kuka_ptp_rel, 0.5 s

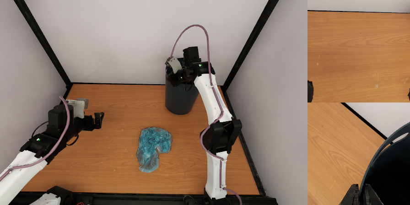R joints 11 126 140 -62 -19 -24, 532 -137 276, 53 46 -71, 68 -73 4, 8. L joints -17 57 49 -23 -4 -11, 324 221 241, 83 -17 -53, -12 -98 13, 90. Camera -55 -56 811, 63 0 -78, 2 -100 1

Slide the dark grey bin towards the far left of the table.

R: PTP_REL {A1 8.49, A2 -5.56, A3 -8.45, A4 2.56, A5 0.20, A6 -0.21}
R: GRIP(0.0)
L: PTP_REL {A1 13.50, A2 10.32, A3 -2.02, A4 16.06, A5 26.24, A6 5.47}
